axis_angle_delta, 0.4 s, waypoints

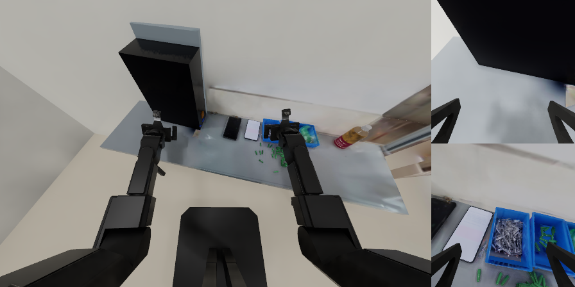R 612 -268 153, 84 -8 -53, 0 -99 14, 99. L 608 288 146, 84 13 -53, 4 -98 -18, 99. Base. Camera 219 27 655, 51 0 -86, 0 -100 0

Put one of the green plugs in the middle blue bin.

base: 1.9 0.5 0.8
